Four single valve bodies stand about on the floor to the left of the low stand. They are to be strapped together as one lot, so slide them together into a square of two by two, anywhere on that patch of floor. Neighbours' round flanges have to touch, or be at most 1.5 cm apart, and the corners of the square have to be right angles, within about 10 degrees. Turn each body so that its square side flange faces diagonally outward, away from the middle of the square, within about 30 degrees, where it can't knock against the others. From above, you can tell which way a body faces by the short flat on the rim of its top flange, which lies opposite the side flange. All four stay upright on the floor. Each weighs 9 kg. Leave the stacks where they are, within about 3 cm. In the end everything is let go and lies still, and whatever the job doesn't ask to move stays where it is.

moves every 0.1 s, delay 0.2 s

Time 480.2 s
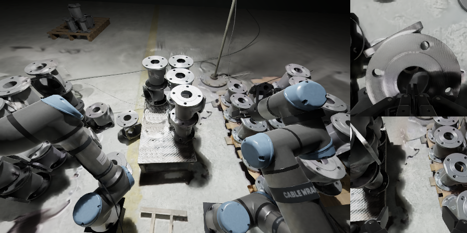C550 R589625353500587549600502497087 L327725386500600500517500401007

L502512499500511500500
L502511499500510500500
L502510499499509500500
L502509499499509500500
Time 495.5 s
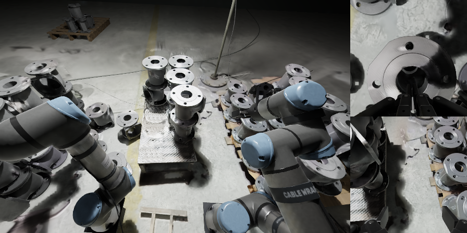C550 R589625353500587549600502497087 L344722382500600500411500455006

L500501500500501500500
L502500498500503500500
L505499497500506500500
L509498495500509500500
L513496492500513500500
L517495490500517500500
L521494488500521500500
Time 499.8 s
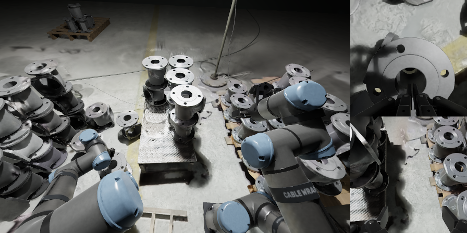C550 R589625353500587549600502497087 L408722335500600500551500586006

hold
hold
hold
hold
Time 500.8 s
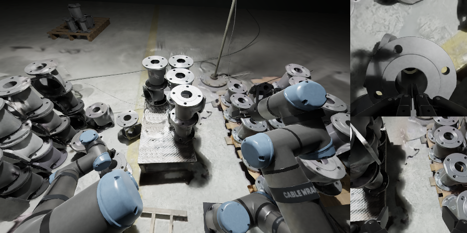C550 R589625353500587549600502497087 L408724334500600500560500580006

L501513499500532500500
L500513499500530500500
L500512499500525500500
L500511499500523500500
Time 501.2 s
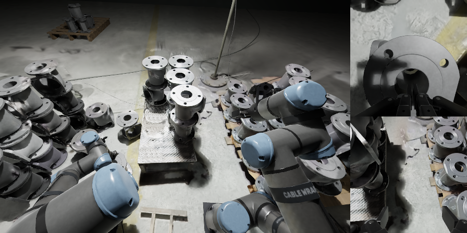C550 R589625353500587549600502497087 L408726334500600500579500562006

L500510500500520500500
L500510500500519500500
L500509500500517500500
L500508500500516500500
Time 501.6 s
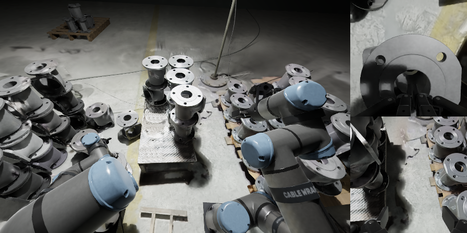C550 R589625353500587549600502497087 L408729334500600500589500545006

L500508500500514500500
L500507500499513500500
L500506500499512500500
L500506500499511500500
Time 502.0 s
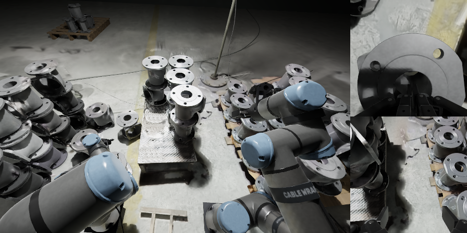C550 R589625353500587549600502497087 L408731334500600500595500532006

L500505500500510500500
L500504500500508500500
L500504500500507500500
L500504500500507500500
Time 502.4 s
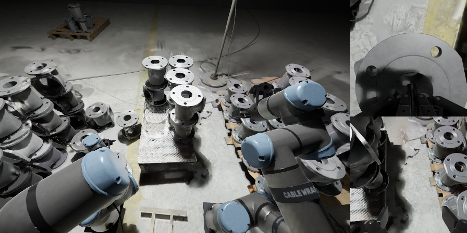C550 R589625353500587549600502497087 L408733334500600499597500523006

L500504500500507500500
L500504500500508500500
L501504500500508500500
L501504500500508500500
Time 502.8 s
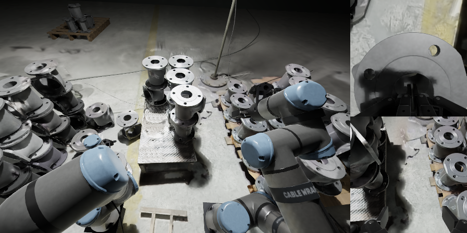C550 R589625353500587549600502497087 L408733334500600500599500517006

L501504500500508500500
L500504500500508500500
L500504500500507500500
L500503500500505500500
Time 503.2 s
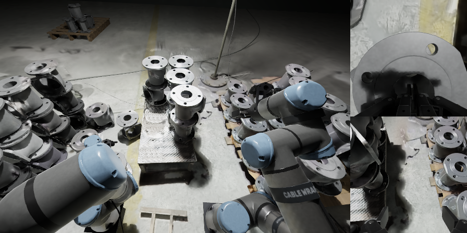C550 R589625353500587549600502497087 L408734334500600500599500511006

L500502500500503500500
hold
hold
hold
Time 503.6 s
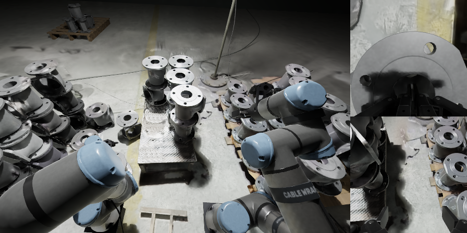C550 R589625353500587549600502497087 L408735334500600500600500506006

hold
L500499501500496500514
L500499501500491500514
L498499502500487500519
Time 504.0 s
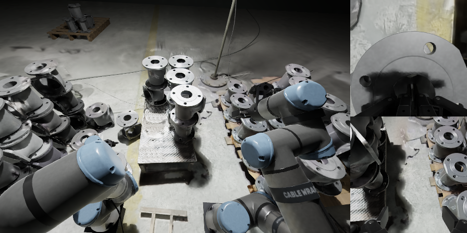C550 R589625353500587549600502497087 L408735334500600500600500506006

L496500503500484500519
L493500505500482500510
L490499507500481500505
L488498508500481500500
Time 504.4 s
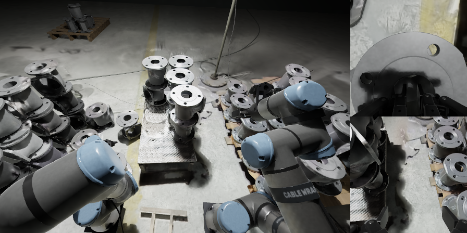C550 R589625353500587549600502497087 L408735334500600500599500515022

L486498508500481500500
L485497508500481500500
L482496509500481501500
L481496510501479501500
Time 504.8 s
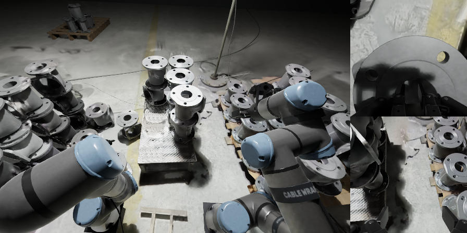C550 R589625353500587549600502497087 L406736335501600499596499529025

L478496511501475501500
L476496512501476502500
L478496511501478502500
L479497511500478501500
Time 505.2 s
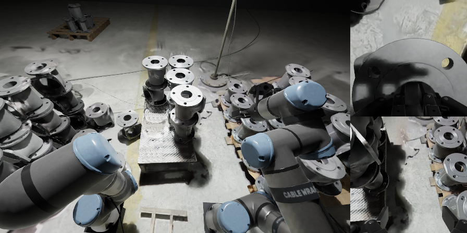C550 R589625353500587549600502497087 L404735337501600499591499542025

L476498513500474501500
L475496513501475502500
L474496513501473502500
L472495514501472502500
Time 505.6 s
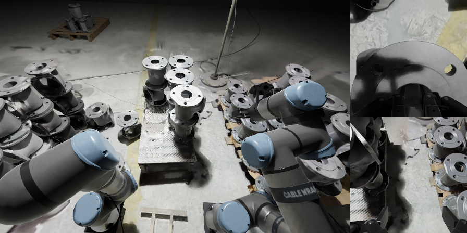C550 R589625353500587549600502497087 L402736338502600499585499553025

L468495515501467502500
L467494516501470502500
L467494516501469502500
L468494515501472502500
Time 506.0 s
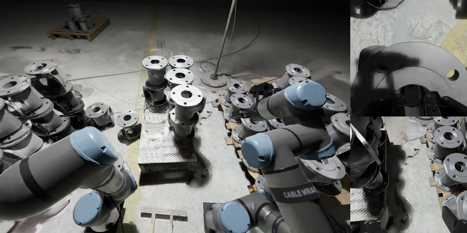C550 R589625353500587549600502497087 L400736339502600499577499564025

L469495514501471502500
L469494513501473502500
L467495514501470502500
L468494513501472503500
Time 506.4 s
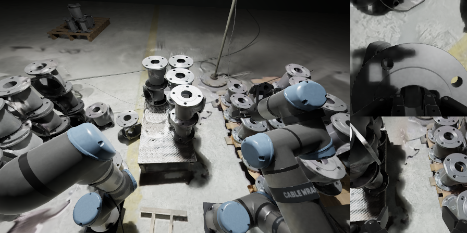C550 R589625353500587549600502497087 L396735340502600499566500576025

L471495511501472502500
L471495511501474502500
L470496511501472502500
L470495510501473502500
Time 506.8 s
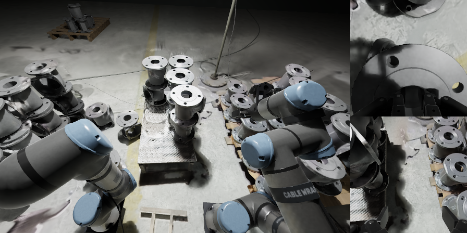C550 R589625353500587549600502497087 L392735342502600499552500586025

L467496511501469502500
L467494510501471503500
L473495508500474502500
L470496508500471501500
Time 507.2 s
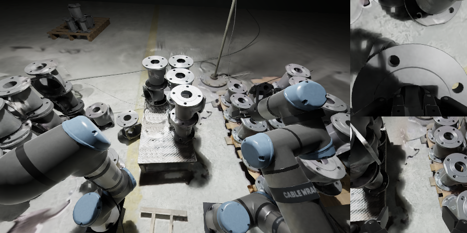C550 R589625353500587549600502497087 L388735344502600500537500593025

L469495508500473502500
L473496507500476502500
L474496506500478502500
L472497507500475502500
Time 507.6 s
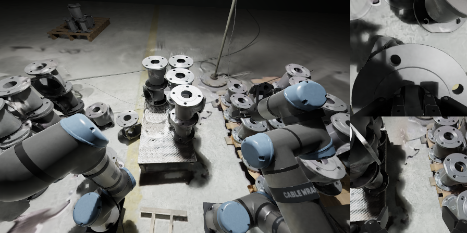C550 R589625353500587549600502497087 L385735344502600500523500597025

L473496507500479502500
L474497506500479502500
L475496506500481502500
L475497506500480502500
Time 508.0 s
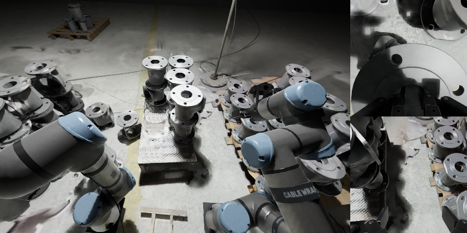C550 R589625353500587549600502497087 L383735345502600500511500599025

L477496505501484502500
L477497505501483502500
L478496505501485502500
L482497504500486502500
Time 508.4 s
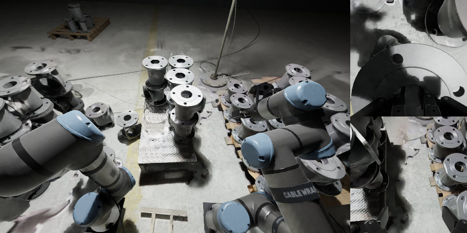C550 R589625353500587549600502497087 L380735346502600500500500600025

L481498505500485502500
L480497505500487502500
L485498504501491502500
L488499503501492502500
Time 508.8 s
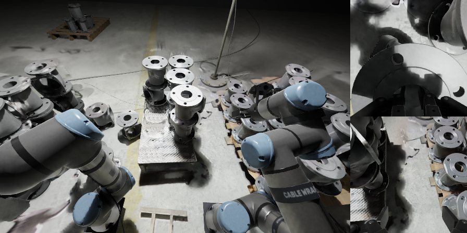C550 R589625353500587549600502497087 L378735346502600500491501600025

L490499502501493501500
L491499502500492501500
L491499503500492501500
L492499503500492501500
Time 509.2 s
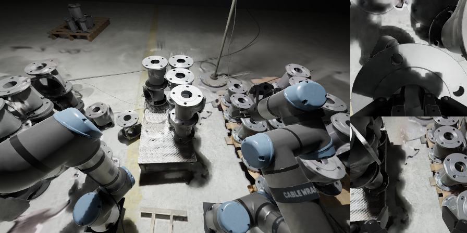C550 R589625353500587549600502497087 L376735347501600500484500599025

L492498502500490501500
L491498503500486501500
L492497503500485502500
L493497503500484502500
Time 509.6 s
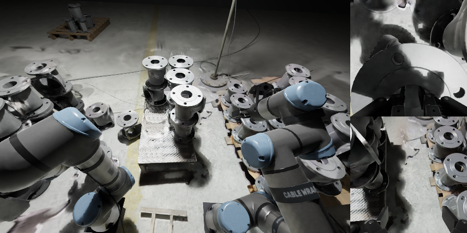C550 R589625353500587549600502497087 L375735347502600500479500598025

L494497503500482502500
L495498503500484502500
L495498503500489501500
L496499503501493501500
